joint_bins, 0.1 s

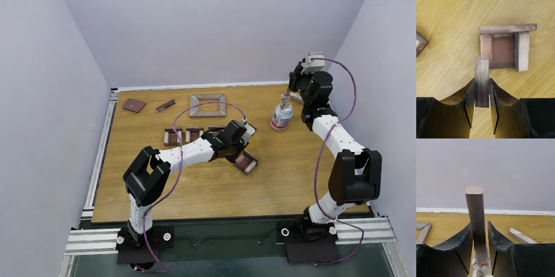R joints 1 91 69 22 -4 2, 522 -288 313, 100 7 -1, 7 -100 -2, 17. L joints -53 109 79 -22 -3 -3, 297 -58 92, 41 -46 -79, -74 -67 0, 17. Camera -171 49 970, 53 0 -85, -4 -100 -2

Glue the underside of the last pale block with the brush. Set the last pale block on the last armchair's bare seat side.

128 128 128 128 128 128 0 128 128 128 128 128 128 0
